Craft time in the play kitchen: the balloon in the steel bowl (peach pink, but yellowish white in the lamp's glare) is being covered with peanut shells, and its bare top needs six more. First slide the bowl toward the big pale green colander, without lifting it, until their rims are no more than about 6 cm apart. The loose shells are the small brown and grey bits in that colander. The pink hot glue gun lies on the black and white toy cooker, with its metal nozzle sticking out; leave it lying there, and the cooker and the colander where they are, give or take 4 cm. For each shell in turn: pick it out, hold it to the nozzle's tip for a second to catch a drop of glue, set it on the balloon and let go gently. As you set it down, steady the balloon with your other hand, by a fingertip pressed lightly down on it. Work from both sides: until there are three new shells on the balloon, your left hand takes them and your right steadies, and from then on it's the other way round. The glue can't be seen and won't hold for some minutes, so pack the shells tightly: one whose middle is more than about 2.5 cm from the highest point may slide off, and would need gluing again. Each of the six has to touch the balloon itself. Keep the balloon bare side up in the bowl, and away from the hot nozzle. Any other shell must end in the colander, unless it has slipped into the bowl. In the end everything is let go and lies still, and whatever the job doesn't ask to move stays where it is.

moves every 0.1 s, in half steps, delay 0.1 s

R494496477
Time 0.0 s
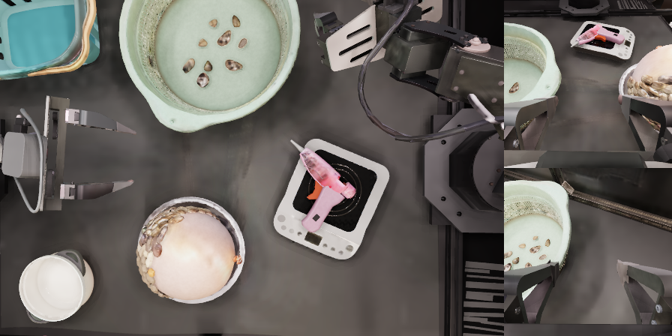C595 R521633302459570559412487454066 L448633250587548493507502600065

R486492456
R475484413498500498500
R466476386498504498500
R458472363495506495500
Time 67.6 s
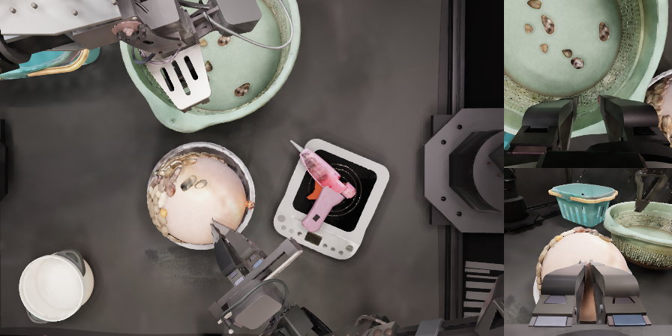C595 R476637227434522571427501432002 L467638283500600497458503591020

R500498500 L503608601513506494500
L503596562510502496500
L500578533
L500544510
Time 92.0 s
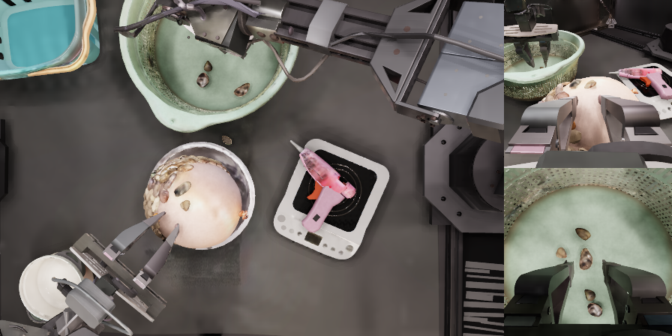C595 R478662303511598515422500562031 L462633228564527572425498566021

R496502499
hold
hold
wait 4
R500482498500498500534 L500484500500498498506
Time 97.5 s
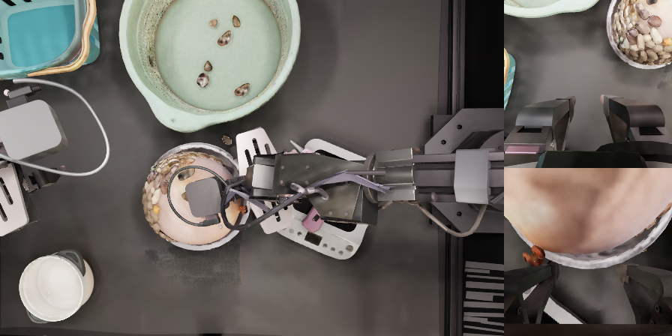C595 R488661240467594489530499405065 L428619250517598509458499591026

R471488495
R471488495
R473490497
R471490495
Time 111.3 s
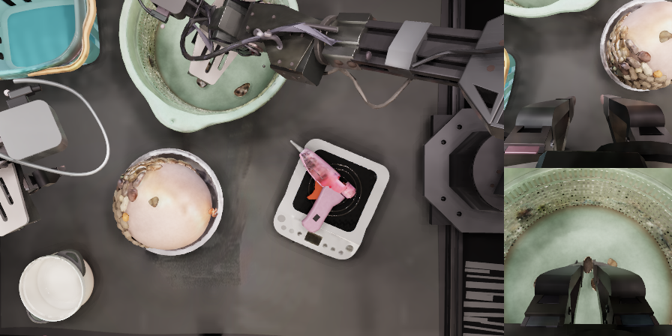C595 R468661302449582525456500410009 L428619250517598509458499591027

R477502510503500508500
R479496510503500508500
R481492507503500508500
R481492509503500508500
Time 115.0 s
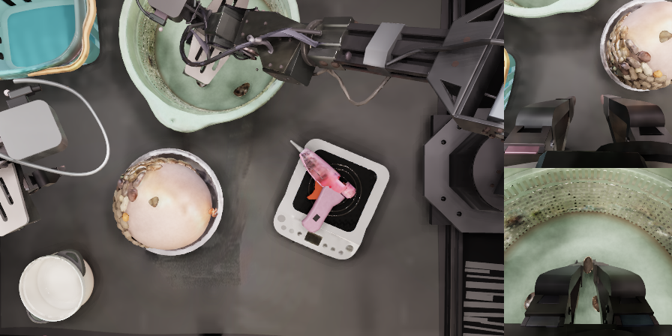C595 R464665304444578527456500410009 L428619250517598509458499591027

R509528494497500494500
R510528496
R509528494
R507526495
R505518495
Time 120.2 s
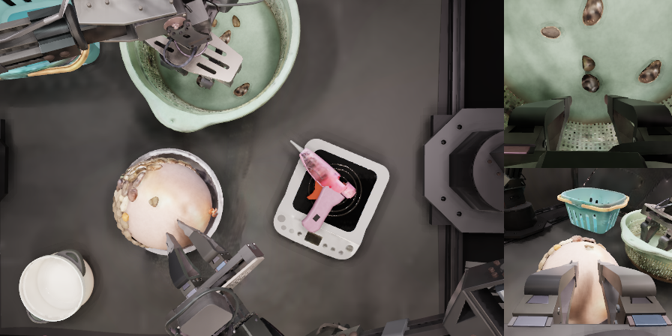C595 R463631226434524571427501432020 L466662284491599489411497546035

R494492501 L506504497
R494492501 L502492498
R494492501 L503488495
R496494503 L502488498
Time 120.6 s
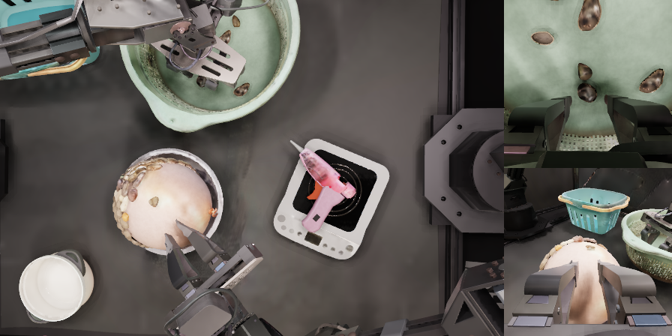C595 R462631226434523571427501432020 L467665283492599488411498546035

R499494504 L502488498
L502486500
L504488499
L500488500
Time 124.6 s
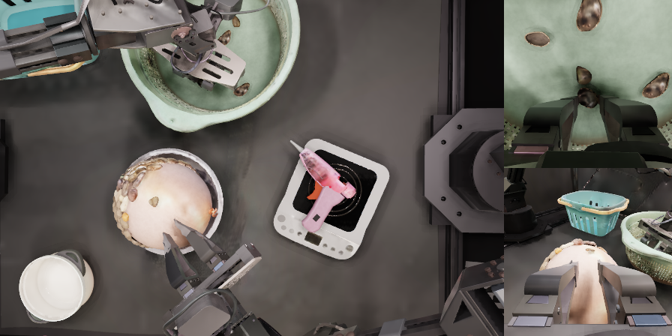C595 R462630226434522572427501432020 L467668283493599488411499545019

L498500502500500500494
L498500502502500500494
L498500502502500500504
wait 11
L500478500
L498456502502500498500
L504410499505514495500
L513366496509526490500
L533340482516560487500
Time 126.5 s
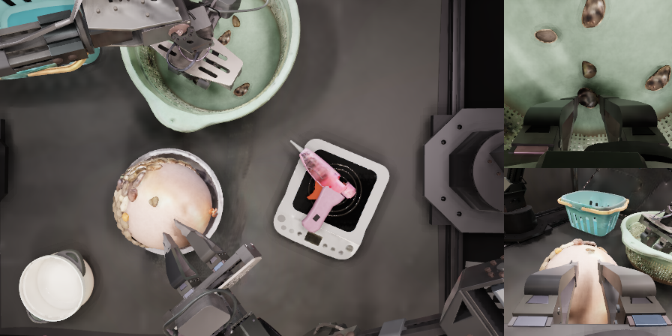C595 R462630226434522572427501432020 L466662284490599490413497550019

L549338465524586486500
L568360446528600483500
L578378436529602481500
L587410430529602479500
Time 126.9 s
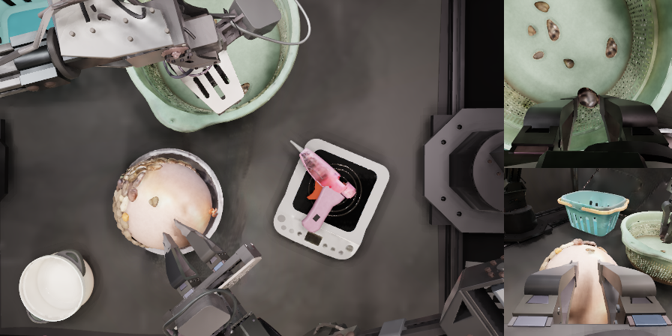C595 R462630226434522572427501432020 L474641279496600506451493587019

L593436429527602477500
L601476426524602476500
L604498421522602476500
L602536422517598479500
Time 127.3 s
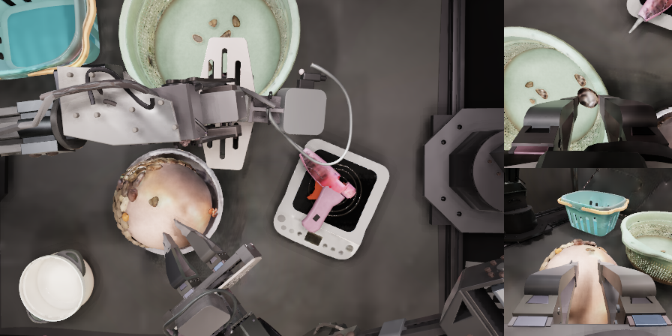C595 R462630226434522572427501432020 L490634268515597517513481597019

L596568423513592483500
L567582444505560495500
L538588463499530506500
L519558482497510509500
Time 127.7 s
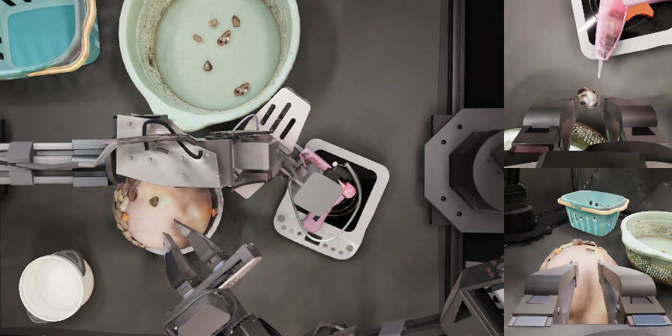C595 R462630226434522572427501432020 L503648258527595512557474578019

L512530490497504507500
L509502490
L507488493
L507482495497500494500
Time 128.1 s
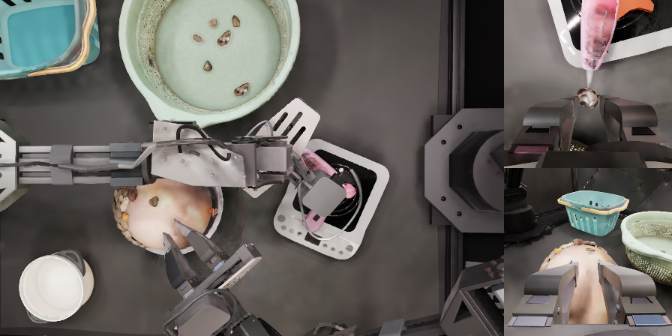C595 R462630226434522572427501432020 L504656257521597511561478576019

L507480495497500494500
L507482493
L506480497
L505484495
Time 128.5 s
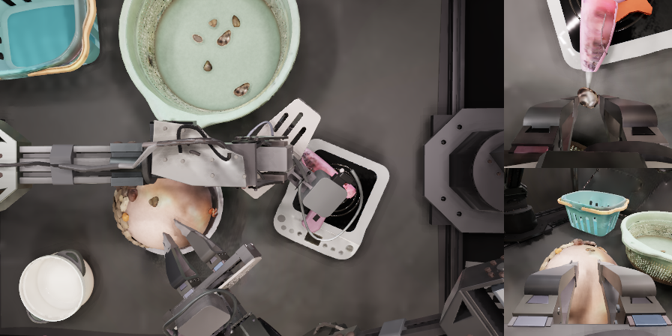C595 R462630226434522572427501432020 L504656257522597510560479577019

L504486499
L504486497
L502486500
L502488498
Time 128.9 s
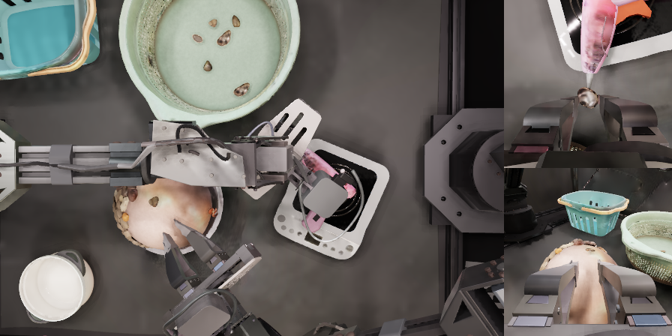C595 R462630226434522572427501432020 L505655256523597510560478577019

L500494500
hold
hold
hold
R500506500502500500485 L502504500
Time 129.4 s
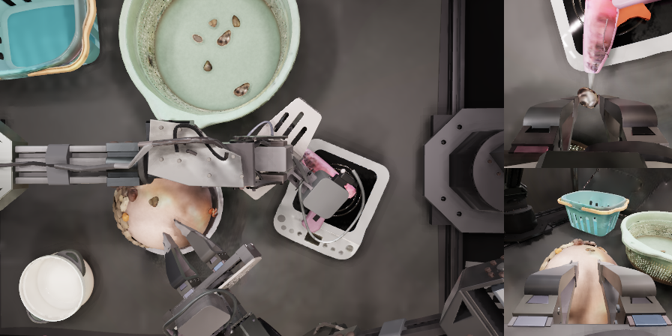C595 R462630226434522572427501432020 L505654256524597509560478577019

R500512498500500500485 L502508500
R500516500500500500494 L502514498
R500522500 L502518500
R500524500 L500524500
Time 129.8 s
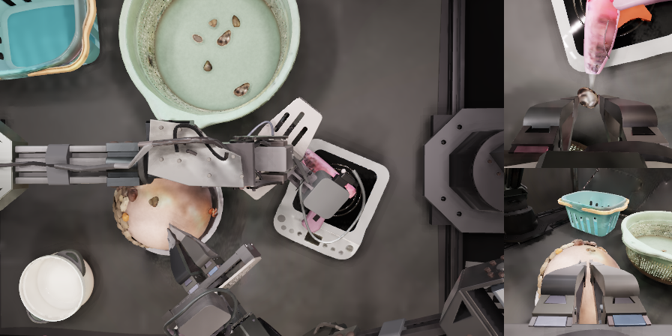C595 R462630226434522572426500432002 L506654256525596509560477577019

R502526500 L496530501
R502524502 L494530501
R502520502 L494530499
R502516502 L494526501
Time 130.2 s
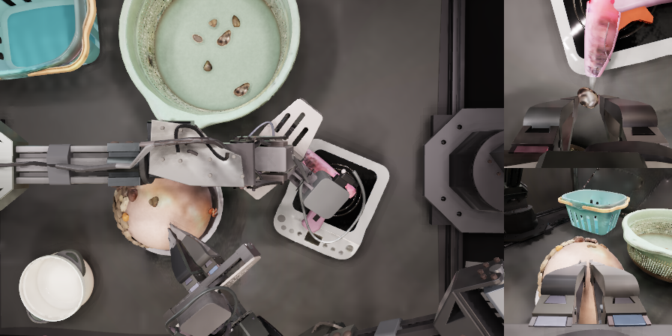C595 R462632226434522572426499432002 L506655256526596509560477577019

R502516502 L494524501
R502516502 L492524501
R504514501 L494524501
R502510502 L494522499
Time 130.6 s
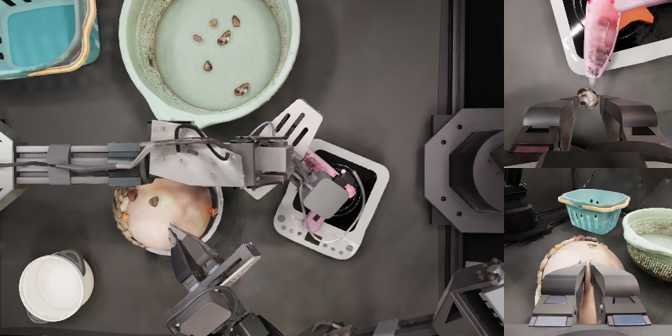C595 R462633226434522572427500432002 L506656256526596509560477577019

R502506502 L492524501
R502506500 L494520501
L496516499
L498514500
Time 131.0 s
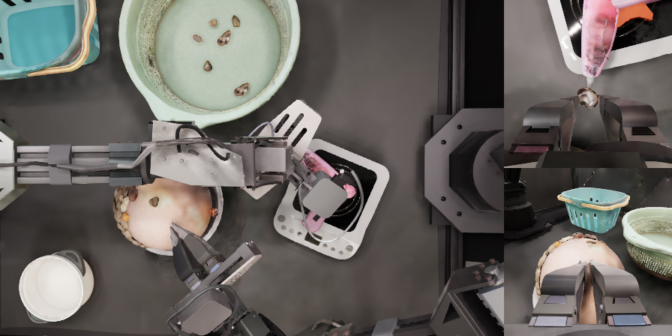C595 R462634226434522572427501432002 L505657256525596509560477577019

L500508498
hold
hold
hold
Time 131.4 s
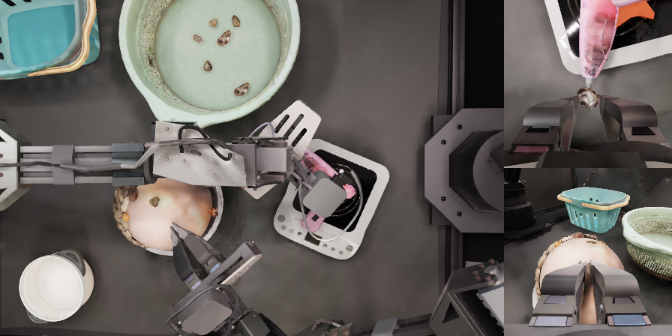C595 R462634226434522572427501432002 L505658256524597509560478577019

hold
R500504502
R500508500
R498508502
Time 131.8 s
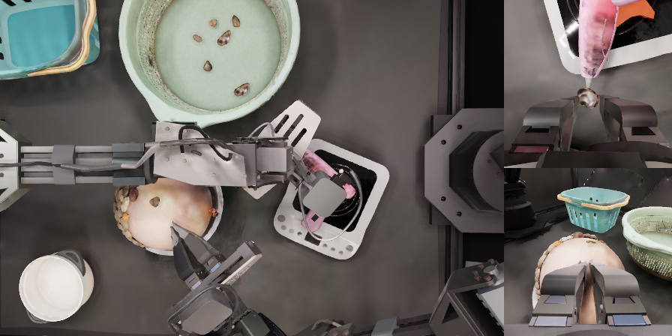C595 R462634226434522572427501432002 L505658256524597509560478577019

R500506500
hold
hold
hold
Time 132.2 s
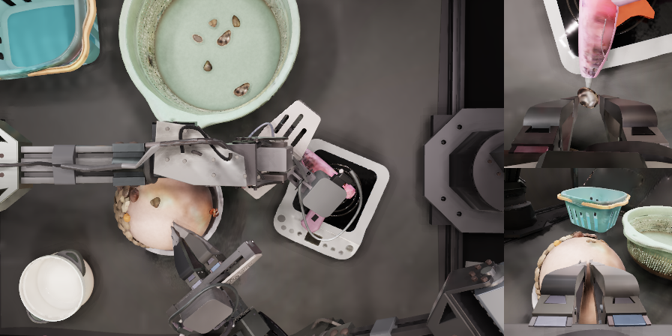C595 R462635226434522572427501432002 L505658256524597509560478577019

hold
hold
hold
hold
R500504498
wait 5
L502476500500500490500
L502448500500500478500
L496394499499482470500
L488352492495464468500
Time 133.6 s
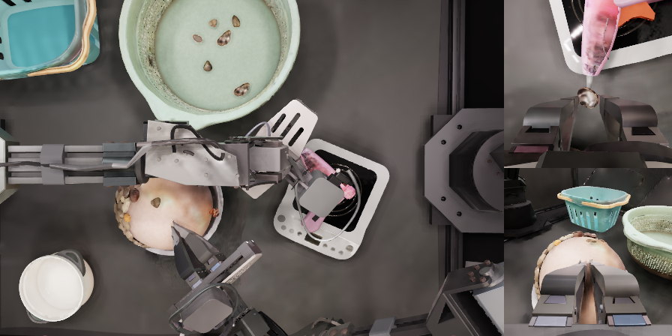C595 R462635226434522572427501432002 L505655257530595510557474578019

L462340480480434479500
L442346467467414487500
L418376461460402501500
L409394457454402506500
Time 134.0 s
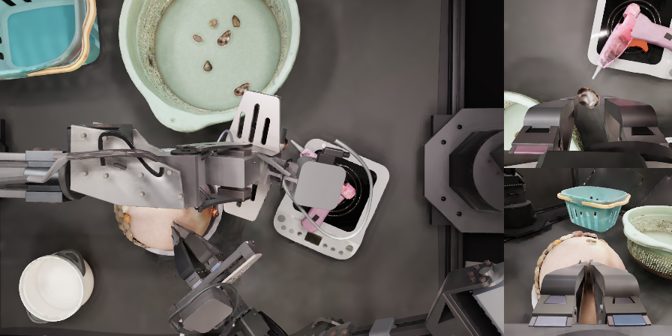C595 R462635226434522572427501432002 L499631253534593513512482598019

L397422453451402510500
L390442450449402511500
L377470446452402514500
R500498500 L371490443454402516500
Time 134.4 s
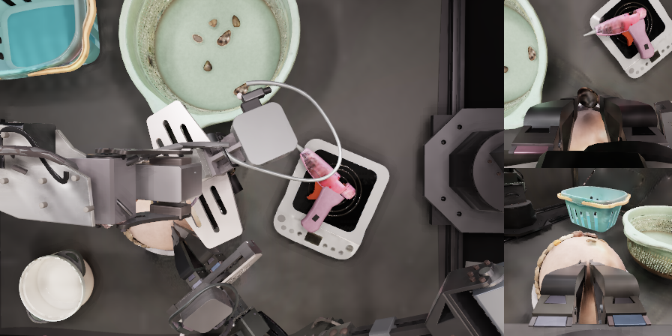C595 R462635226434522572427501432002 L482618245522597503448509585019

R500498500 L359512437460404515500
L353532434468408514500
L379554444482442515500
L407570457493476517500
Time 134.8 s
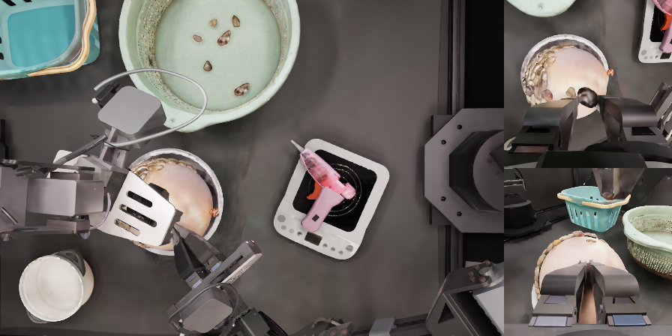C595 R462635226434522572427501432002 L459619234516598493408518536018

L446570479499496516500
R500496500 L474556492502500514500
R500496500 L488534500502500510500
R500496500 L492526499501500508500
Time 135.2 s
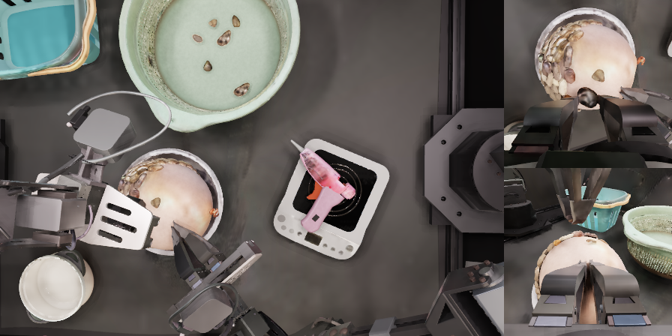C595 R462635226434522572427501432002 L451627231511599492405512529018

L490522500501502506500
R500496500 L492520499501502506500
L492520499501502506500
L492520499501502506500
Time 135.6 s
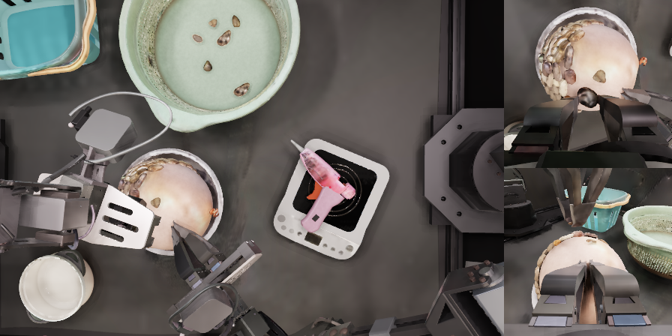C595 R462635226434522572427501432002 L451628231510599492405512529018

R500498500 L494516499
L496510501
R500496500 L498504500
hold
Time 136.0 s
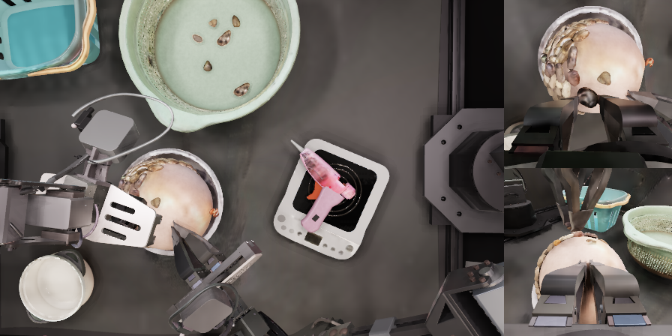C595 R462635226434522572427501432002 L450629231508599492405510529018

hold
R500496500
R500496500
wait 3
L504504497
L506508497
L506512499
L504514499
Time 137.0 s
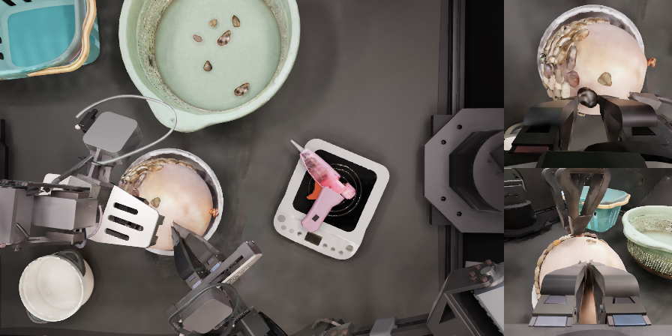C595 R462635226434522572427501432002 L450631230507599492405509529018

L502512500
R500502502 L498516502
L498518500
L500514502
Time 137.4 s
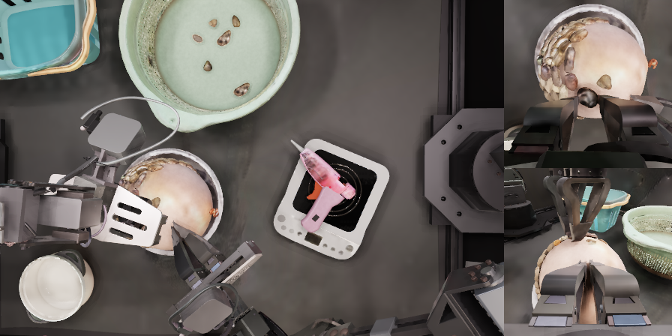C595 R462635226434522572427501432002 L450633230508599492405510529018

L500512502
R500504500 L500512500
R500504500 L500510500
R498504500 L498510500
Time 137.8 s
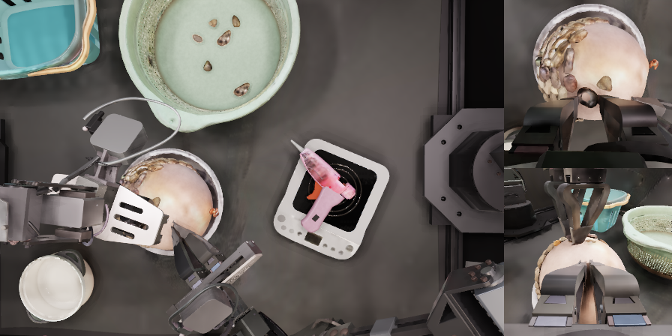C595 R462635226434522572427501432002 L450634230508599492405510529018

R500504500 L498510500
R500508500 L500500500
R500508500
R500508500
R500508500
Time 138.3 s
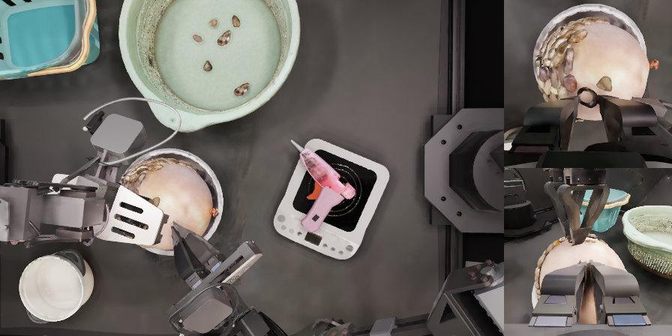C595 R462635226434522572427500432002 L450634230508599492405510529018

R500508500
R500508500 L504500499500500498514
R500510500 L502500502500500498508
R500510500
